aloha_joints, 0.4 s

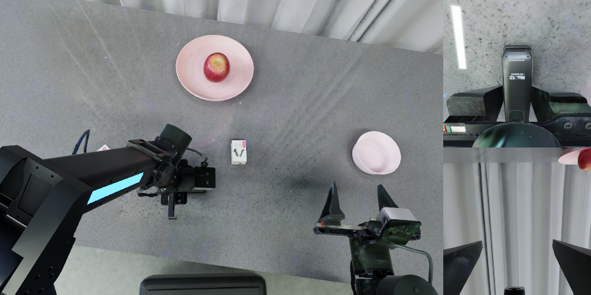R joints -5 3 -1 -3 -1 0, 245 -270 231, 99 -6 -14, 7 100 3, 85. L joints -28 119 57 -21 10 60, 288 68 15, 0 -21 -98, 100 2 0, 33. Camera 150 7 715, 33 -6 -94, 0 -100 6
[-0.496, 2.078, 1.002, -0.363, 0.178, 1.053, 0.39, -0.093, 0.049, -0.014, -0.053, -0.012, 0.004, 1.00]

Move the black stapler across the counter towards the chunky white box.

[-0.496, 2.077, 0.999, -0.360, 0.182, 1.053, 0.57, -0.093, 0.049, -0.014, -0.053, -0.012, 0.004, 1.00]
